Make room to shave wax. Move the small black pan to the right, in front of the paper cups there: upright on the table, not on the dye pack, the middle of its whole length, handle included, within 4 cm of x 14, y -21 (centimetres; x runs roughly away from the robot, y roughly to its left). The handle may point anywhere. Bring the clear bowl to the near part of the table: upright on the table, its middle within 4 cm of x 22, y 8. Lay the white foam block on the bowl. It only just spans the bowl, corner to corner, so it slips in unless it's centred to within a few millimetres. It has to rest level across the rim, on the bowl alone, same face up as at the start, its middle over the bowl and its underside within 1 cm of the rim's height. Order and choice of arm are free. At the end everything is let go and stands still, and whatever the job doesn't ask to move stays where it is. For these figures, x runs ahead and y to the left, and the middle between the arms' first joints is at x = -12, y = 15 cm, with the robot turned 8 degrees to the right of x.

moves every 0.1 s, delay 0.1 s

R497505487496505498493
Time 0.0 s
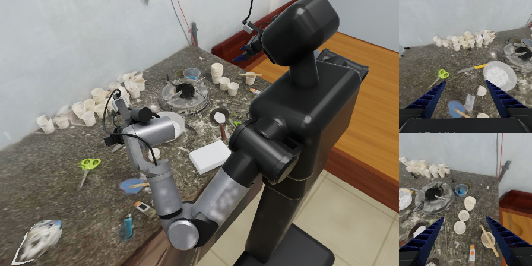C548 R543676533429560536544500590104e632674489 L435676416456559568584500554104e490676330

R494510473493510496493
R489514457491513494485
R488518449488517492488e477480523
R486518445487517492483e471466531
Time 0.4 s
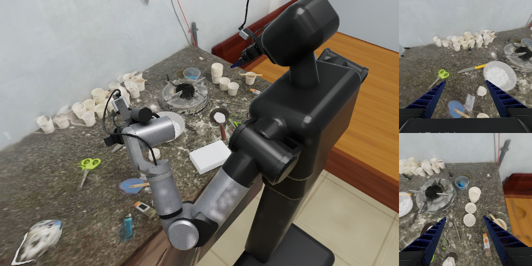C548 R541681521440570539562509578090e626672493 L435676416456559568584500554104e490676330

R488520445487518490488
R487520443487517490483
R490521444487519490488e447441524
R490522445487520489482e440452511
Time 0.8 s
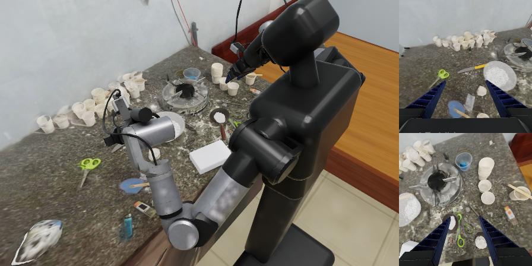C548 R535689497459584536582516555068e610656504 L435676416456559568584500554104e490676330

R489522446487520489487e437469499
R488520448487518491483
R489520449487519492488
R490522454489515493488e462502484
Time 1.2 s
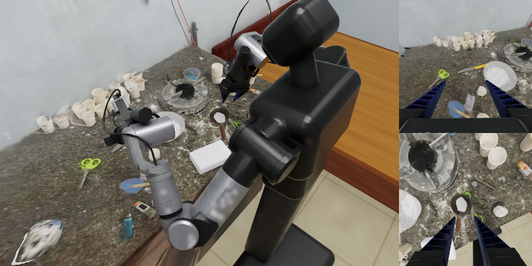C548 R531699474482595525596512524045e587645504 L435676416456559568584500554104e490676330

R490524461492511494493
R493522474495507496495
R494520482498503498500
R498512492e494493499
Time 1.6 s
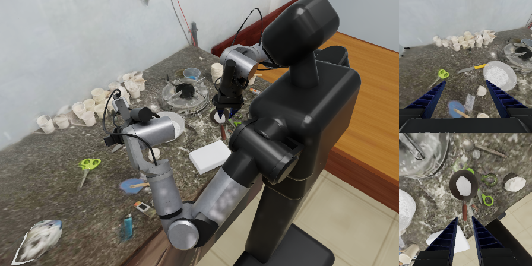C548 R527708459491598517599508509035e576648498 L435676416456559568584500554104e490676330

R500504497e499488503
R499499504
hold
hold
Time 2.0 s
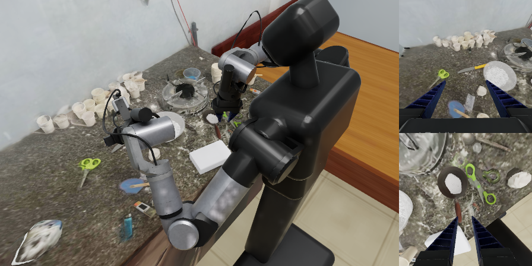C548 R526710458492598517599507508035e574647497 L435676416456559568584500554104e490676330

hold
R489506501501494500500
R479511502501488501500
R482518503501492501500e494493498
R488523505501496500500e496493499
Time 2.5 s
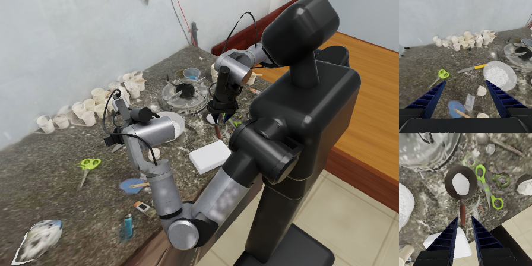C548 R521713458489598516598508518035e573647496 L435676416456559568584500554104e490676330

R495521507
R497519505
R499517502
R500514501
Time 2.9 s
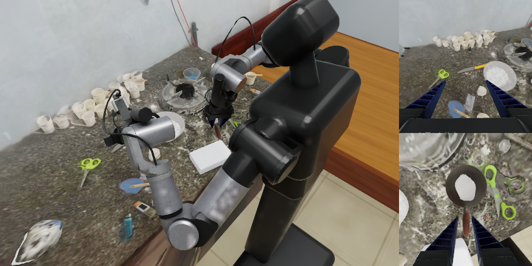C548 R518721460489598517597508521035e572646496 L435676416456559568584500554104e490676330

R500508500e499498500
R500503500e498496500
hold
hold
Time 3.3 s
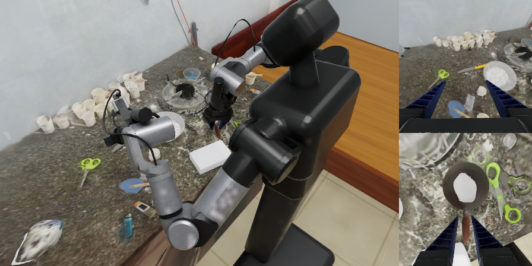C548 R518724461489598517597507521035e572647496 L435676416456559568584500554104e490676330

hold
R500500500500500500465
R500500500500500500465
R500500500500500500481
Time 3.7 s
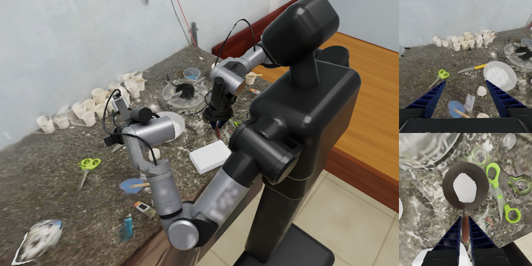C548 R518724461489598517597507521018e572647496 L435676416456559568584500554104e490676330

R500500500500500500485
R500500500500500500485
R500500500500500500485
R503489500
R506479499
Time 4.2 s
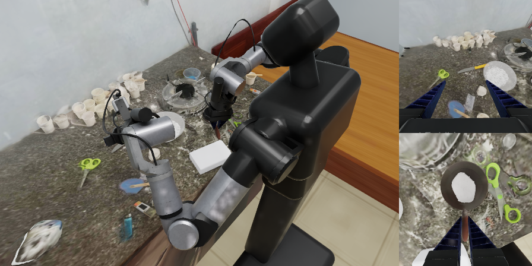C548 R519723461490598517598507521016e573646496 L435676416456559568584500554104e490676330

R513468503500497501490
R522464508500495501490
R531467519501491501490
R539472524500488501490e547470523
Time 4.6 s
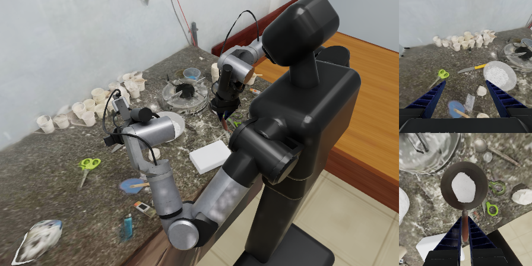C548 R527711464489598517596507526016e580639501 L435676416456559568584500554104e490676330

R544481531500486500490e561473521
R545487535500483501490
R547495536500482500490
R547499538500481500490
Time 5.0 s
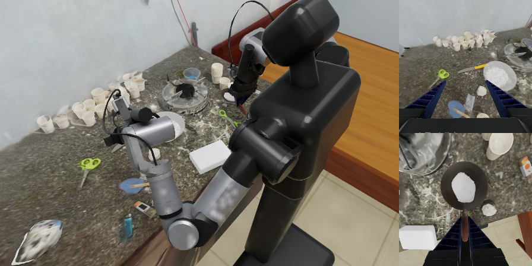C548 R545704478485598514587507548016e606628508 L435676416456559568584500554104e490676330

R546502537500482500490
R545504537500484500490
R540510530499488500490
R534516527500494500490
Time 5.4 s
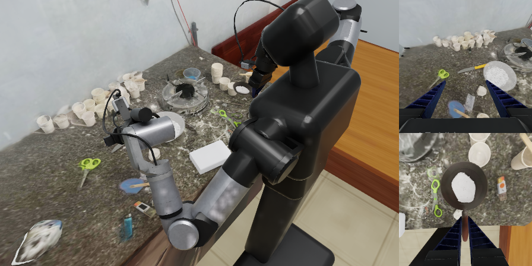C548 R564705494481598509571507571016e634618503 L435676416456559568584500554104e490676330

R527520518
R520520513
R510512506
R504504502
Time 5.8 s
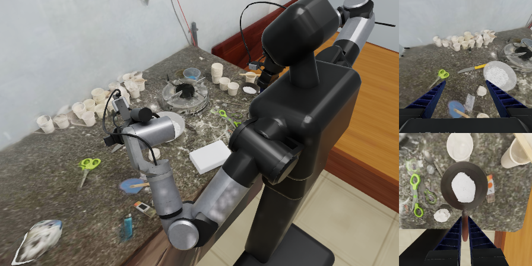C548 R574712501481598508568507573016e643614498 L435676416456559568584500554104e490676330

hold
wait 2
R500509500
R500518500
R501523498
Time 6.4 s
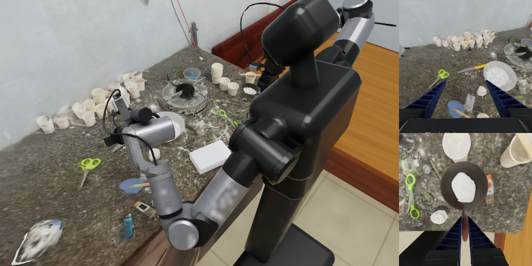C548 R574715501481598509568507573016e642615498 L435676416456559568584500554104e490676330

R500523499
R501517498
R501512498
R500506499
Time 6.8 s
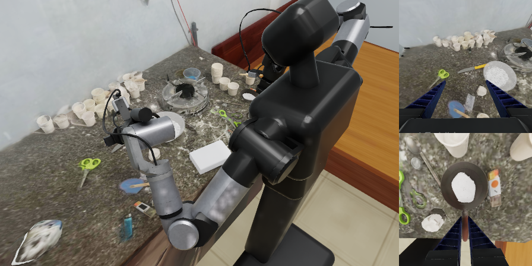C548 R574723501481598508568507573016e641619500 L435676416456559568584500554104e490676330

R500502499
hold
hold
R500500500500500500517
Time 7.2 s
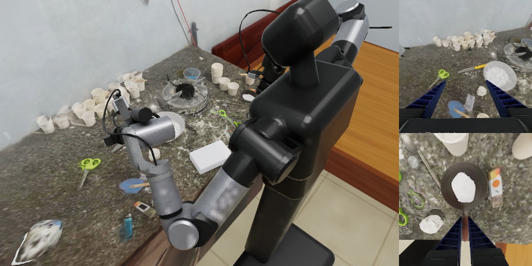C548 R574724501481598508568507573016e640620501 L435676416456559568584500554104e490676330

R500500500500499500517
R500500500500500500513
hold
hold
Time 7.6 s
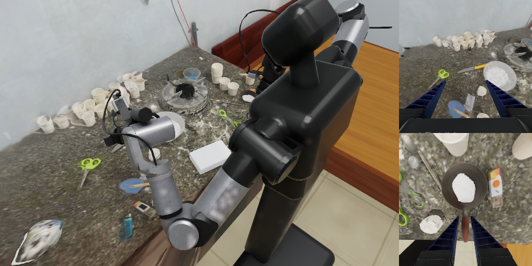C548 R574724501481598508568507573031e640620501 L435676416456559568584500554104e490676330

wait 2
R502493499
R503485498
R500473500
R498465501
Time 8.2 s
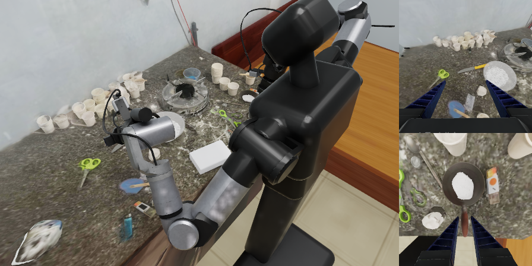C548 R575720501482598508569507573032e642617500 L435676416456559568584500554104e490676330

R489460508501499501505
R481459512501499501505
R478464515501500501506
R478471513
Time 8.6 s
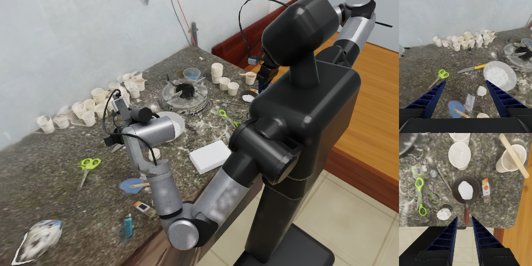C548 R571704503482598507568507573037e642613498 L435676416456559568584500554104e490676330

R487485508
R495495504
hold
hold
